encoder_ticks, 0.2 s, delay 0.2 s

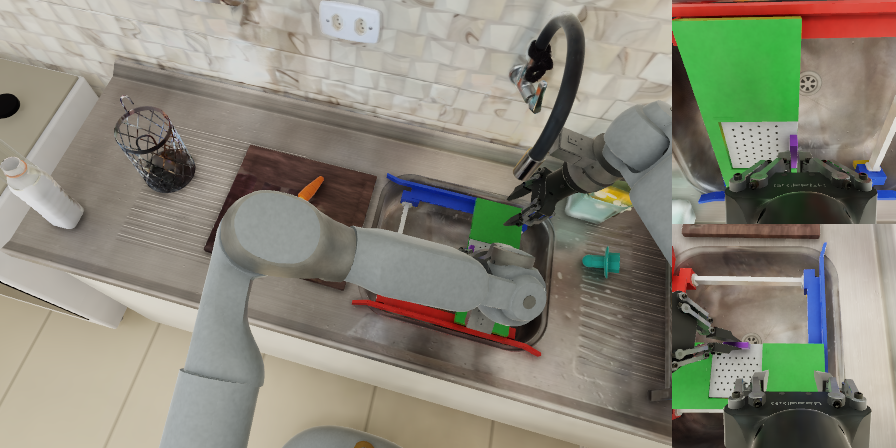R joints 44 75 -110 49 67 -10 -69, 641 -127 229, 1 32 -95, 100 0 1, 56. L joints 149 82 -97 -89 23 2 68, 556 -81 164, 51 -1 -86, 2 100 0, 9. Camera 173 102 1025, 40 11 -91, 27 -96 0
2549,2903,791,2608,2815,1936,1265,56,3743,2983,944,1037,2307,2071,2816,9

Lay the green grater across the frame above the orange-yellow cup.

2549,2903,791,2608,2815,1936,1265,56,3761,2982,944,1040,2320,2075,2816,0
